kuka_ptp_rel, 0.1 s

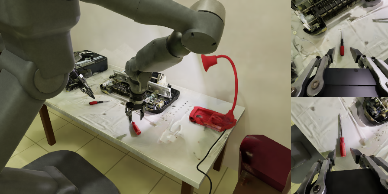R joints -5 38 -81 106 62 -40 13, 291 -141 64, 10 19 -98, 89 -45 0, 49. L joints 85 -51 -6 -109 -24 38 -3, 297 190 61, 44 -23 -86, -47 -88 0, 49. Camera -323 -752 716, 64 57 -52, 67 -74 0

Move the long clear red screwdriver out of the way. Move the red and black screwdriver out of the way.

R: PTP_REL {A1 -0.25, A2 0.42, A3 -0.01, A4 -0.61, A5 -0.02, A6 -0.03, A7 0.04}
R: GRIP(43.8)
L: PTP_REL {A1 -0.26, A2 -0.12, A3 0.34, A4 0.77, A5 0.17, A6 -0.59, A7 0.12}
L: GRIP(44.0)
